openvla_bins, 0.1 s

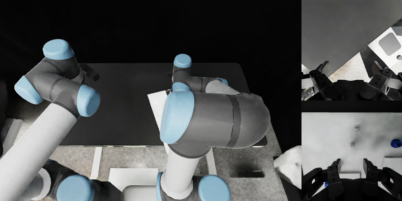R 146 -19 1042, 2 54 84, 96 -24 14, 45. L -275 15 773, -1 57 82, 75 54 -38, 85. Camera 942, -1 -54 -84

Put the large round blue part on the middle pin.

148 116 139 128 128 128 134 128 128 128 128 128 128 255
